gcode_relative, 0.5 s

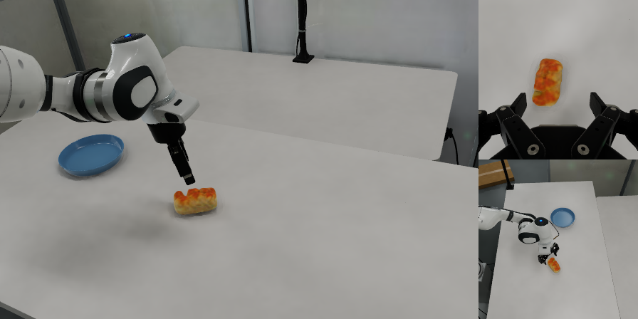R 617 -12 130, 12 -13 -98, -69 -72 1, 88. Camera -23 -612 761, 67 47 -57, 52 -85 -10

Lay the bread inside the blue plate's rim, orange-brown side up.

G91 G1 X8.1 Y8.1 Z-27.1 A-1.2 B-0.9 C-5.6 S87.6
